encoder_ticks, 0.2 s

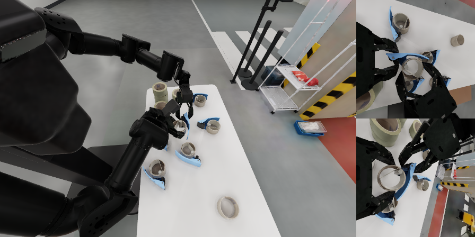R joints -29 -14 54 -103 -79 53 -64, 450 87 99, 59 26 -77, 41 -91 0, 82. L joints -51 45 -63 -99 4 44 -68, 476 144 108, 1 -39 -92, -100 -2 0, 41. Camera 403 -301 717, 5 60 -80, 100 -7 0
1713,1891,2660,873,1154,2646,1321,82,1468,2562,1328,920,2095,2546,1279,41

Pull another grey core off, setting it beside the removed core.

1696,1881,2684,875,1137,2624,1318,41,1468,2563,1328,920,2095,2546,1278,0
